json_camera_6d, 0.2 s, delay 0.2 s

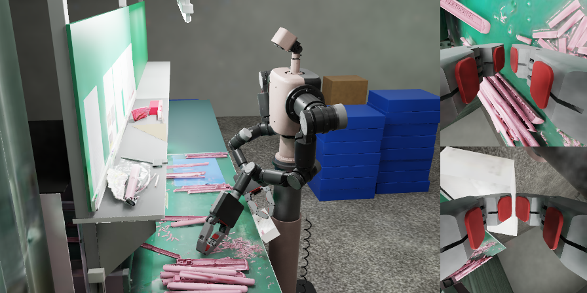R 234 339 2021, 40 83 -38, 87 -47 -11, 9. L -73 439 1749, -50 82 -27, 54 54 64, 22. Camera 1027, 0 -94 -34
{"right": {"position": [0.234, 0.339, 2.021], "rotation": [0.276, 0.290, 0.916, 0.873, -0.474, -0.113], "gripper": 0.009}, "left": {"position": [-0.073, 0.439, 1.749], "rotation": [-0.677, -0.176, 0.714, 0.539, 0.543, 0.644], "gripper": 0.022}}

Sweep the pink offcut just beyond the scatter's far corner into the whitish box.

{"right": {"position": [0.235, 0.339, 2.021], "rotation": [0.277, 0.290, 0.916, 0.873, -0.475, -0.113], "gripper": 0.009}, "left": {"position": [-0.082, 0.435, 1.757], "rotation": [-0.678, -0.182, 0.712, 0.533, 0.545, 0.647], "gripper": 0.022}}
